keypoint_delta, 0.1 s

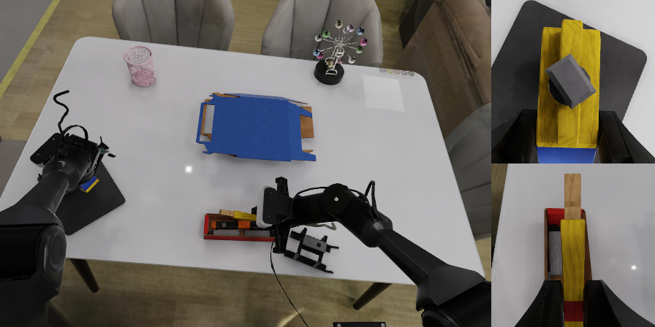R 89 701 273, -64 76 15, 6 -15 99, 13. L -341 747 383, -34 91 24, 52 -3 85, 40. Camera 814, 8 86 51, 100 -9 0

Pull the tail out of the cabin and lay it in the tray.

R497510499502499508500504482 L499505500477499469519497537
